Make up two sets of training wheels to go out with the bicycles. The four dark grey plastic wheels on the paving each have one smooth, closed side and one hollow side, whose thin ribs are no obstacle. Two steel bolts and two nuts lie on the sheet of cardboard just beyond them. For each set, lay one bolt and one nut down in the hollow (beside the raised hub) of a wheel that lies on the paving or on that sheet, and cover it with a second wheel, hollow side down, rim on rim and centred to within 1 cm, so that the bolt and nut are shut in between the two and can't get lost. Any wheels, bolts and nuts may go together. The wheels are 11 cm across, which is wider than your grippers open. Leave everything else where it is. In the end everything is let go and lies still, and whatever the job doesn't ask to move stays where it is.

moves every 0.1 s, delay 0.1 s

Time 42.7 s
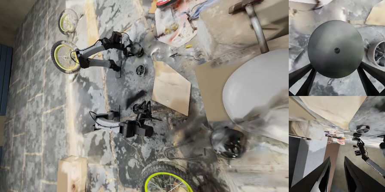C563 R432651257520542589403524510035 L377686380550586503524490403097

R500493499503499499500 L498506507503499504490
R501494499503500499500 L498505507502498504490
R502497499503500500500 L498505507502498504490
R501498499 L498504506502498503490
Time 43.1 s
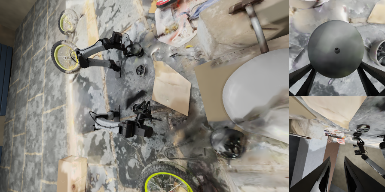C563 R432649257520541589404525510035 L377687381549587504524491403097

L499501505
L500499503
R501503500
R501504500 L501499501
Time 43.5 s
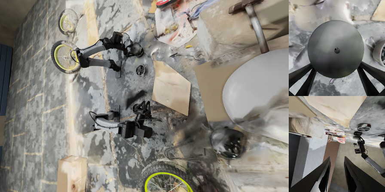C563 R432648257520539590404526510035 L376688382546588506525493403097

R501504500 L501499500
R501504500 L502498500
R501504500 L502498500
R501504500 L501498501
R501504500 L501498501
R501504500 L502498500
R501504500 L502498500
R500503500 L501498501
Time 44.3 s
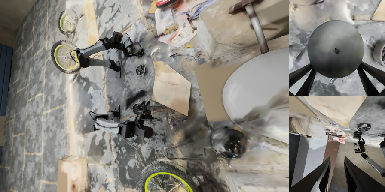C563 R432648257520539590404526510035 L376688382546588506525493403097

L501498501
L501498500
L502498500
L502498501
L501499501
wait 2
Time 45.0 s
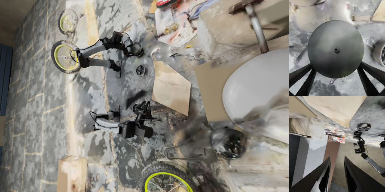C563 R432648257520539590404525510035 L377688382546588506525494403097

hold
L500506499
L499512499
L497516497
L492522494497500503490
L490525492497500504490
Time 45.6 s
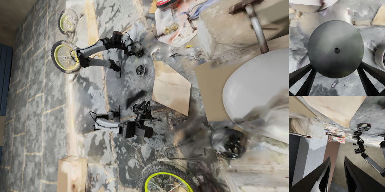C563 R432649257520539590404525510035 L379688384550586509525495403096

L490525492497501504490
L490520492497500504490
L489517492497500504490
L490514493497500503490
